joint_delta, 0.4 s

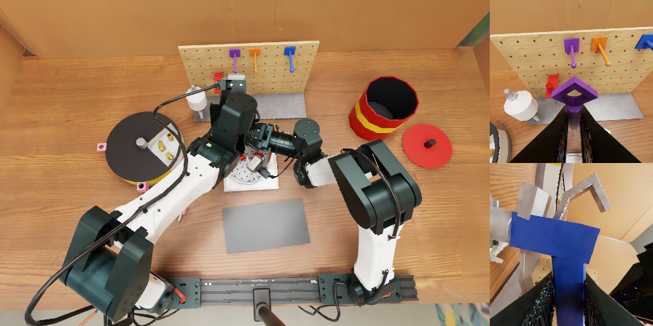R joints 21 124 49 68 -49 -108, 398 39 117, 34 94 -7, -20 15 97, 28. L joints -33 99 65 4 -27 -14, 454 49 198, 89 -3 -45, -5 -100 -2, 14. Camera 68 26 801, 34 0 -94, -3 -100 -1

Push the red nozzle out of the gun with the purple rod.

R500500500500500500472 L517583534541490492486
